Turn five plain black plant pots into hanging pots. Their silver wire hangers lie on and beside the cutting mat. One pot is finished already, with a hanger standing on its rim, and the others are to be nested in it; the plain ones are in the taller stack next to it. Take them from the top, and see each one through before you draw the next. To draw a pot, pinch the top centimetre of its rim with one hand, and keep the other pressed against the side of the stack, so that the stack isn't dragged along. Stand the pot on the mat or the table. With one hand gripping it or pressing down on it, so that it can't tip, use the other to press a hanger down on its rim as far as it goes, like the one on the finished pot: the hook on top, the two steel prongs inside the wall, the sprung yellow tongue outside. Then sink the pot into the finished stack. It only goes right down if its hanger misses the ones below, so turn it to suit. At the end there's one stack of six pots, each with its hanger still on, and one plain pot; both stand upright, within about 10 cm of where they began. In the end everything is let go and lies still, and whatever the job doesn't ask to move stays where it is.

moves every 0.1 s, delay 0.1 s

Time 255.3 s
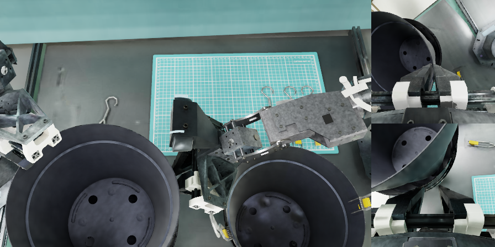C563 R492643295433574489502516599027 L442612294500594466415518550001

L500471500
L500473500
R500500499 L500473499
R500500499 L500476499
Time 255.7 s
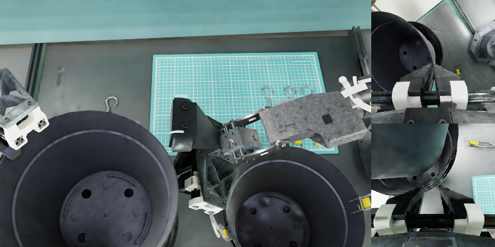C563 R492643295433574489502516599027 L442603294499594466416518551001

R500501499 L500480500
L500483500
L499488500
L499490500
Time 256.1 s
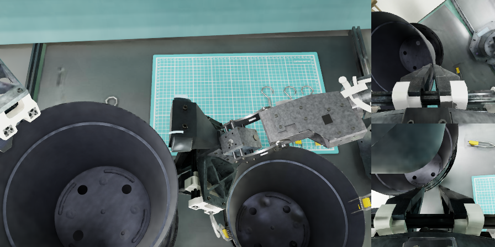C563 R492643295434574489502516599027 L443597294499594466416518551001

L500489500
L500488500
L500488500
L499490500
